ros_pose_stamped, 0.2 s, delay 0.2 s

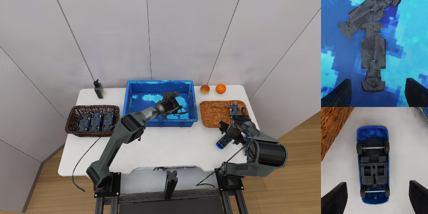R 197 -363 98, 7 -11 -99, -80 -60 1, 71. L 385 -26 86, 36 7 -93, 17 -99 -1, 60. Camera -192 35 1018, 55 -2 -84, -4 -100 0
right_pose: {position: {x: 0.1971, y: -0.3634, z: 0.0977}, orientation: {x: 0.893, y: -0.445, z: 0.055, w: 0.032}}
right_gripper: {position: 0.0706}
left_pose: {position: {x: 0.3852, y: -0.0263, z: 0.0858}, orientation: {x: -0.979, y: -0.081, z: -0.188, w: 0.020}}
left_gripper: {position: 0.0599}

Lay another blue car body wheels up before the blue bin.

right_pose: {position: {x: 0.2033, y: -0.3649, z: 0.0699}, orientation: {x: 0.897, y: -0.439, z: 0.054, w: 0.033}}
right_gripper: {position: 0.0716}
left_pose: {position: {x: 0.3995, y: -0.0195, z: 0.0527}, orientation: {x: -0.979, y: -0.075, z: -0.188, w: 0.024}}
left_gripper: {position: 0.0609}
